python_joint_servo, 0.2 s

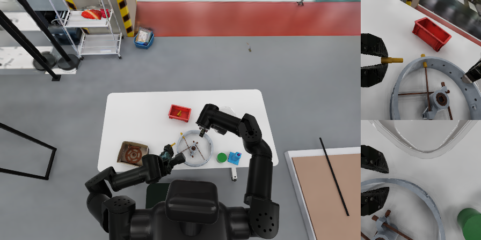R joints -91 -18 112 -69 106 -66 -19, 494 -142 46, -1 -1 -100, -86 51 1, 29. L joints -30 42 -64 -135 44 76 45, 390 81 70, 72 -15 -68, -66 -48 -58, 13. Camera 69 41 1227, 41 -2 -91, -2 -100 2
right.servo_j([-1.594, -0.307, 1.955, -1.205, 1.852, -1.147, -0.336])
right.gripper.move(0.029)
left.servo_j([-0.522, 0.728, -1.124, -2.354, 0.767, 1.329, 0.779])
left.gripper.move(0.013)

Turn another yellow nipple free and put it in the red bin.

right.servo_j([-1.598, -0.309, 1.953, -1.209, 1.849, -1.150, -0.335])
right.gripper.move(0.030)
left.servo_j([-0.555, 0.650, -1.023, -2.240, 0.829, 1.320, 0.723])
left.gripper.move(0.000)
